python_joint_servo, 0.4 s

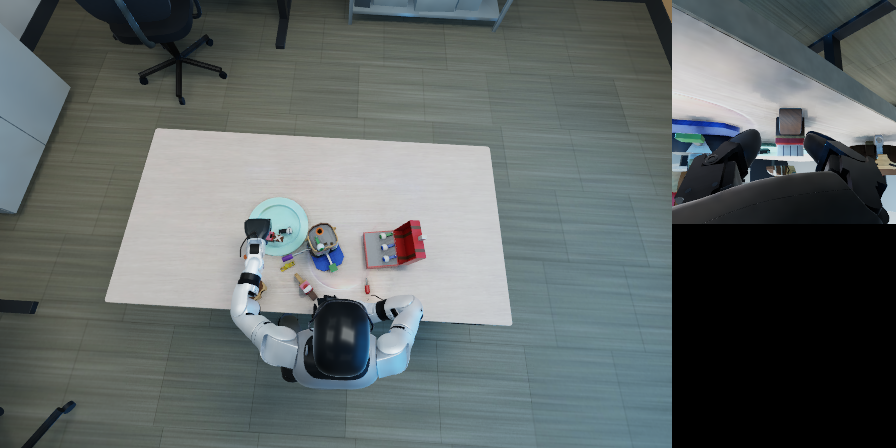R joints -55 -36 115 -2 -105 34 -29, 138 64 40, 59 55 -59, -69 73 -1, 36, tips -10 60 131, -11 102 130, -47 41 57. L joints -40 49 -27 28 39 11 -4, 358 284 74, 4 4 -100, 99 -10 3, 33, tips 4 63 123, 4 105 130, 45 46 56. Camera 65 16 1132, 32 1 -95, 8 -100 1
right.servo_j([-0.959, -0.620, 2.006, -0.035, -1.829, 0.594, -0.501])
right.gripper.move(0.036)
right.move_thumb(-0.010, 0.060, 0.131)
right.move_index(-0.011, 0.102, 0.130)
right.move_middle(-0.047, 0.041, 0.057)
left.servo_j([-0.694, 0.851, -0.465, 0.481, 0.677, 0.197, -0.063])
left.gripper.move(0.033)
left.move_thumb(0.004, 0.063, 0.123)
left.move_index(0.004, 0.105, 0.130)
left.move_middle(0.045, 0.046, 0.056)

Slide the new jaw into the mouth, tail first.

right.servo_j([-0.992, -0.528, 2.074, 0.063, -1.747, 0.659, -0.539])
right.gripper.move(0.043)
left.servo_j([-0.754, 0.769, -0.493, 0.742, 0.698, 0.124, 0.066])
left.gripper.move(0.000)
